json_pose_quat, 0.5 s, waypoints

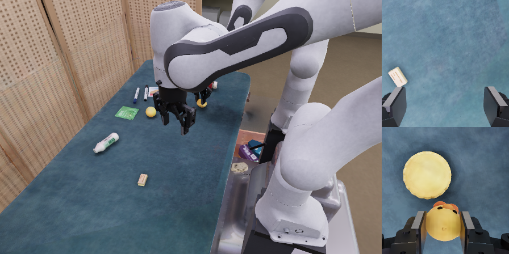R 416 -210 70, -3 0 -100, -93 37 2, 27. L 354 240 290, 0 0 -100, -95 32 0, 63. Camera 129 738 767, 25 -71 -66, -94 -34 0
{"right": {"position": [0.416, -0.210, 0.070], "rotation": [0.012, 0.561, -0.828, -0.007], "gripper": 0.027}, "left": {"position": [0.354, 0.240, 0.290], "rotation": [0.001, -0.581, 0.814, 0.000], "gripper": 0.063}}

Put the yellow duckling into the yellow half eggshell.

{"right": {"position": [0.421, -0.233, 0.068], "rotation": [0.001, 0.561, -0.828, 0.000], "gripper": 0.000}}
